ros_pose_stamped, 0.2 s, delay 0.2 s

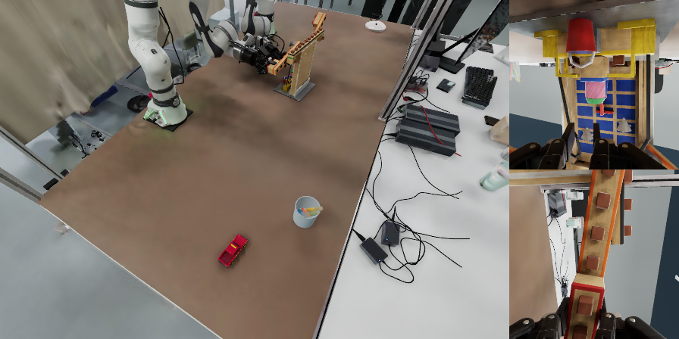R 416 -195 236, 98 -19 -1, 1 0 100, 36. L 391 36 127, 90 -42 -5, 42 91 -1, 24. Camera 850 -1135 850, -29 50 -82, 87 49 -1
right_pose: {position: {x: 0.4165, y: -0.1951, z: 0.2355}, orientation: {x: 0.548, y: 0.451, z: 0.446, w: 0.545}}
right_gripper: {position: 0.0361}
left_pose: {position: {x: 0.3907, y: 0.0357, z: 0.1271}, orientation: {x: 0.155, y: 0.708, z: -0.152, w: 0.672}}
left_gripper: {position: 0.0243}

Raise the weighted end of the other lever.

right_pose: {position: {x: 0.4091, y: -0.1923, z: 0.2782}, orientation: {x: 0.421, y: 0.572, z: 0.362, w: 0.604}}
left_pose: {position: {x: 0.3907, y: 0.0356, z: 0.1269}, orientation: {x: 0.155, y: 0.708, z: -0.153, w: 0.672}}
